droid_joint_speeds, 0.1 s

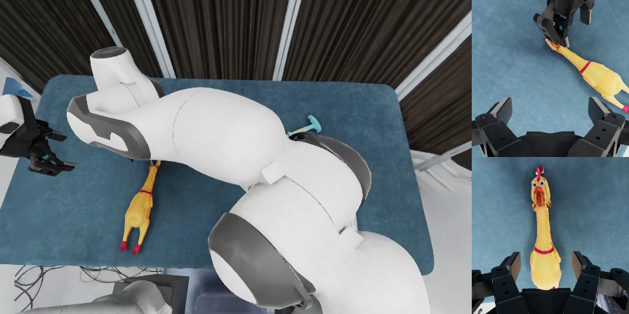R joints 35 40 17 -85 6 112 8, 404 285 146, -33 5 -94, -13 -99 -1, 58. L joints 10 -23 26 -149 -13 127 53, 368 432 257, 19 -28 -94, -83 -55 0, 85. Camera 144 -19 844, 38 4 -92, 8 -100 -1

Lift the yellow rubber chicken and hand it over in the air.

[-0.02, -0.02, 0.00, -0.04, 0.01, 0.01, -0.03, 0.32, 0.01, 0.00, -0.01, 0.00, 0.00, 0.00, 0.00, 0.00]
